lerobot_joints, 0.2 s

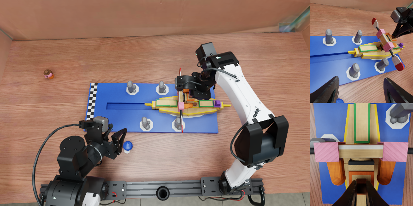R joints 13 108 94 -73 -15 -74, 345 -126 160, 0 25 -97, 100 -5 -1, 13. L joints -9 27 39 -44 22 -11, 192 151 258, 73 -50 -47, -37 -86 34, 57. Camera 32 32 909, 36 -1 -93, -4 -100 0
{"right_j1.pos": 13.0, "right_j2.pos": 107.9, "right_j3.pos": 93.8, "right_j4.pos": -73.2, "right_j5.pos": -15.0, "right_j6.pos": -74.1, "right_grip.pos": 14, "left_j1.pos": -9.0, "left_j2.pos": 26.6, "left_j3.pos": 39.3, "left_j4.pos": -43.6, "left_j5.pos": 21.8, "left_j6.pos": -11.1, "left_grip.pos": 60}

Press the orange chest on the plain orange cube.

{"right_j1.pos": 12.9, "right_j2.pos": 108.6, "right_j3.pos": 93.5, "right_j4.pos": -73.1, "right_j5.pos": -14.8, "right_j6.pos": -74.1, "right_grip.pos": 0, "left_j1.pos": -9.0, "left_j2.pos": 26.6, "left_j3.pos": 39.3, "left_j4.pos": -43.6, "left_j5.pos": 21.7, "left_j6.pos": -11.1, "left_grip.pos": 61}
